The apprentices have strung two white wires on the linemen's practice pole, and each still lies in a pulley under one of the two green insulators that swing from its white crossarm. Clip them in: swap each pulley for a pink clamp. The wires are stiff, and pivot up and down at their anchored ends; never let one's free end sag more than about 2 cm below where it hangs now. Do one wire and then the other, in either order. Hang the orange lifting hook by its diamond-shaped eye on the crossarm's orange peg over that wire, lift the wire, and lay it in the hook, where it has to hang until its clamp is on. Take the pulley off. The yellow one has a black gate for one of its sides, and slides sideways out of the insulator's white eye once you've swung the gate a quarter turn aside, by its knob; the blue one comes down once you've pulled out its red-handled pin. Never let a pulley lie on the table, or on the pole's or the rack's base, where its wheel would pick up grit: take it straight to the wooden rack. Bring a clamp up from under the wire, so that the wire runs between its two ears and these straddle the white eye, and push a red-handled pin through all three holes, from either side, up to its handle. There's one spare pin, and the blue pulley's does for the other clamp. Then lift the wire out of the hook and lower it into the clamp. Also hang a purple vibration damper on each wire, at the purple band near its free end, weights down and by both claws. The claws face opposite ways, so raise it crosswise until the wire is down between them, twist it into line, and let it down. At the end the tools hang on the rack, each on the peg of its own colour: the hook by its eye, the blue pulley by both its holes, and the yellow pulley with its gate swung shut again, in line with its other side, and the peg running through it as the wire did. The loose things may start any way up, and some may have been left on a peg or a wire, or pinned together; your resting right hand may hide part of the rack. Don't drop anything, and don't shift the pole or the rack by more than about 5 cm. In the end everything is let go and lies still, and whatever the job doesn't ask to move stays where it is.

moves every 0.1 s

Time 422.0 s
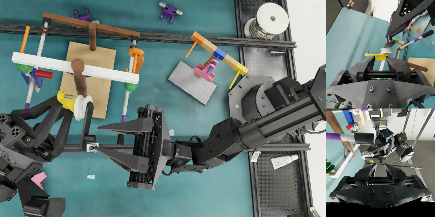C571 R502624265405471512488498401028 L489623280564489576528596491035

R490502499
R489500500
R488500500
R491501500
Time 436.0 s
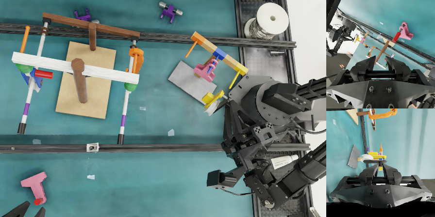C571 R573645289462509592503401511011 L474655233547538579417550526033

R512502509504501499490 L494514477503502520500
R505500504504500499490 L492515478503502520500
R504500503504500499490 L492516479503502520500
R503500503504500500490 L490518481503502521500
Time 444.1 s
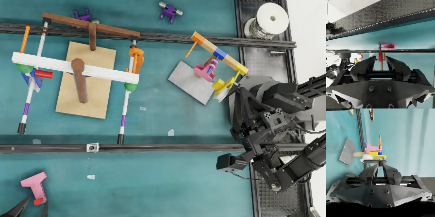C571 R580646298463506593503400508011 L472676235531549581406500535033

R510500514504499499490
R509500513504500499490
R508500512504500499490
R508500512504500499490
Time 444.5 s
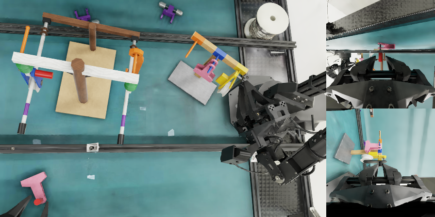C571 R583646301463507593502400508011 L472676235531549581406500535033

R507500511505499500490
R505502508505499500490
R503505505505500499490
R501507504505500499490
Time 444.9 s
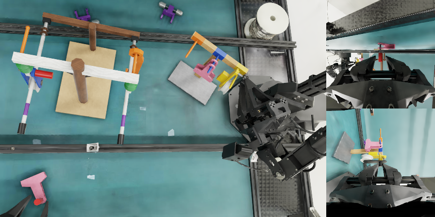C571 R584647303462507592503400509011 L472676235531549581406501535033

R501505503505500499490
R502502504505500499490
R502500505506500499490
R502499505506500499490
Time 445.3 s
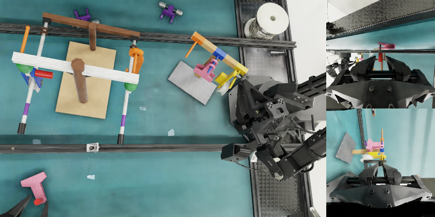C571 R583649303462507592503400509011 L472676235531549581406501535033

R502499504506500499490
R502499504506500499490
R502498504506500499490
R502498504506501499490
R502498504505500499490
R502498504505500499490
R502498504505500499490
R502498504505500499490
R502498504506500499490
R502498504506500499490
R502498504505500499490
R502498504505500499490
R502498504506500499490
R502498504506500499490
R502498504505500499490
R502498504505500499490
R502498504506500499490
R502498504506500499490
R502498504505500499490
R502498504505500499490
R502498504506500499490
R502498504506500499490
R502498504505500499490 L500500500500500500467
R502498504505500499490 L500499500500500500467
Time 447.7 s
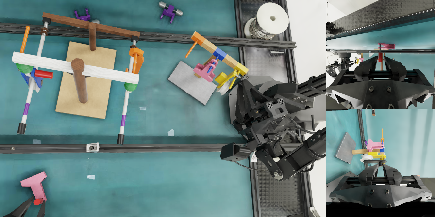C571 R583649303462507592503400509011 L472676235531549581406501535016

R502498504506500499490 L501499500500500500481
R502498504506500499490 L500500500500500500489
R502498504505500499490 L500500500500500501489
R502498504505500499490 L501500500500500500489
R502498504506500499490
R502498504506500499490
R502498504505500499490
R502498504505500499490
R502498504506500499490
R502498504506500499490
R502498504505500499490
R502498504505500499490
R502498504506500499490
R502498504506500499490
R502498504505500499490
R502498504505500499490
R502498504506500499490
R502498504506500499490
R502498504505500499490
R502498504505500499490
R502498504506500499490
R502498504506500499490
R502498504505500499490
R502498504505500499490
R502498504506500499490
R502498504506500499490
R502498504505500499490
R502498504505500499490
R502498504506500499490
R502498504506500499514 L500495500
R502498504505500499514 L500491500
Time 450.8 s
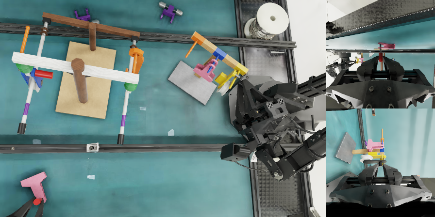C571 R583649303462507592503400509018 L472676235531549582406500535012

R502498504505500499511 L499488500
R502498504506500499500 L500485500
R508498491506500499500 L501482499
R515498477505500499500 L501481499
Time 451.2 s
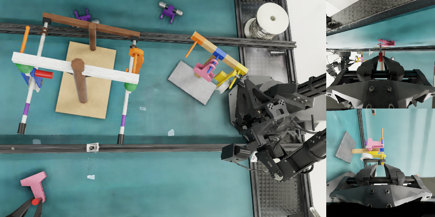C571 R585649301462507592502400508024 L472673235530548582406499535012

R512498476502504504500 L503473501498500497490
R507499483500508509500 L505466504497499494490
R502501492498513512500 L511468511496497487490
R499502496496514513500 L515474518495496482490
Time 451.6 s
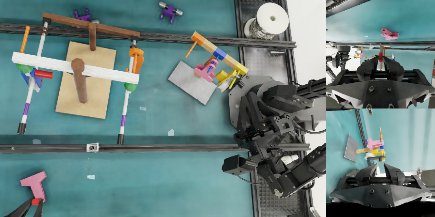C571 R586649295470509595515402514024 L474664237533548581406510533012

R496503498496515514506 L515482523495495479490
R495504498496515515506 L514486525496496479490
R494505498496515515509 L513488525496497479490
R493505498496515514507 L511490524495497478490
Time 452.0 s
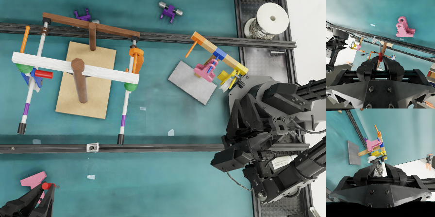C571 R583650294485514598538409518032 L479660245540544580410536525012

R493505498496515514510 L511491525495497478490
R492505498496515514507 L510491525495497478490
R492504498497515514510 L510491526495498478490
R491503498497515514507 L511491526495498479490
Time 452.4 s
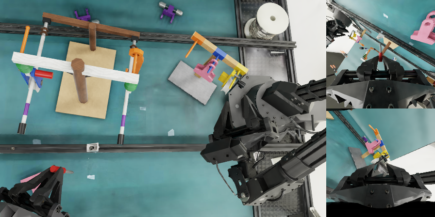C571 R580651293500521598559421517044 L484657253548538579422561518012

R491502498498515514510 L511490527495498479490
R491501499499515514507 L510490527495497478490
R491502500499515514510 L510490527495497478490
R490502501499516514507 L509490527495497478490
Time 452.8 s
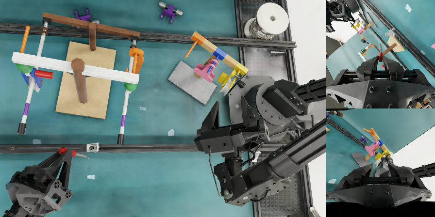C571 R576651293512527595576436509056 L488654262553531579441580509012

R489504502499516514510 L508490526495498479490
R488505503499516514507 L508490526495498479490
R486507503498515514507 L508491526495498479490
R485509504498515514500 L507492527495498478490
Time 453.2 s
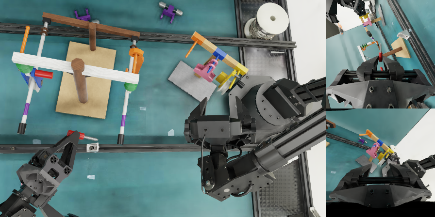C571 R571652294523535591589454495066 L491651270557522579464593500012

R485510505498515513500 L508491528495498478490
R484510506498515513500 L508490529495499479490
R484508506498515514500 L509488530495499479490
R484507506499515514500 L509487531494498479490
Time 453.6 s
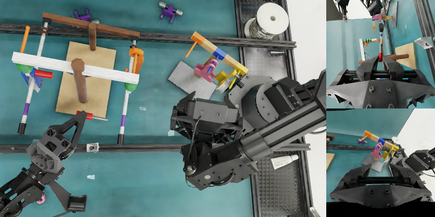C571 R564654296531544584594473479067 L495648280559513579490599492012

R485504506500516513500 L510491531496499486490
R487502506501517512500 L511495531499500494490
R492502504501511506500 L506499520
R493499503501511506500 L501500510
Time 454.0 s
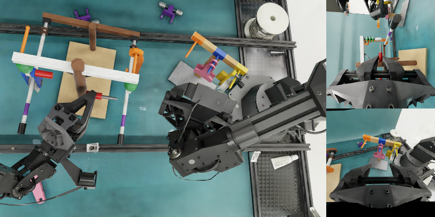C571 R560653298538551578592488463067 L499646289559510580498599489012

R492495503502513508500
R494494507503515509500 L498500498
R497495510503515507500 L498500498
R501501510502509503500 L498499498
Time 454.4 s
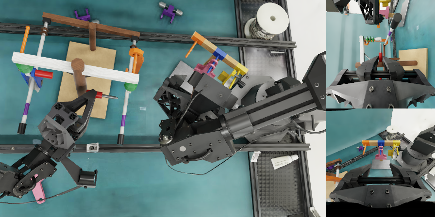C571 R557651301543553573586501448067 L499646290559510580498599490012

R504504508501504500500 L498499499
R506506507
R507507507
R507507507
